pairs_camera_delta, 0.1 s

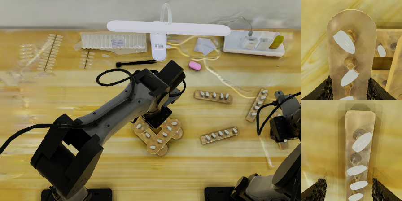R 386 99 957, -4 35 94, 98 -15 10, 52. L -1 46 938, 0 30 95, 72 66 -21, 36. Camera 967, 0 -30 -96

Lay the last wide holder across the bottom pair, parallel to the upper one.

R: position x=+7 y=-10 z=+13 rotation rx=+2.8 ry=+2.2 rz=-0.2 grip=-1 | L: position x=-1 y=+7 z=+14 rotation rx=-0.2 ry=-0.3 rz=+0.1 grip=-10
